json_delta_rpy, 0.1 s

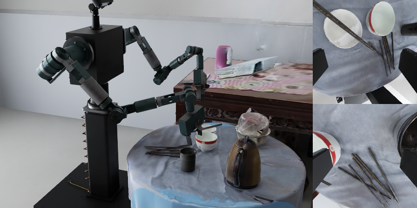R 559 -55 143, 8 26 -96, -36 -89 -27, 80. L 506 281 239, 17 -45 -88, -5 -89 45, 80. Camera 943 -1677 929, -32 88 -34, 94 34 0

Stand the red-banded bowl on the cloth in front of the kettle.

{"right": {"position": {"x": -1.0, "y": 22.1, "z": -4.8}, "rotation": {"roll": -0.1, "pitch": -0.3, "yaw": -1.9}}}
